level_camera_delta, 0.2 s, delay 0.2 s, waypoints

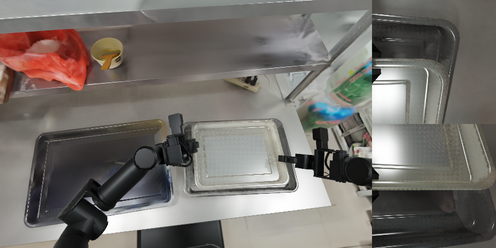R 430 806 196, -42 85 31, 91 42 5, 13. L 53 809 254, 37 86 35, 91 -42 6, 13. Camera 909, 2 92 40, 100 -2 0

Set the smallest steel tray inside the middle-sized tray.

R507498504500499501487 L506495505501499499487
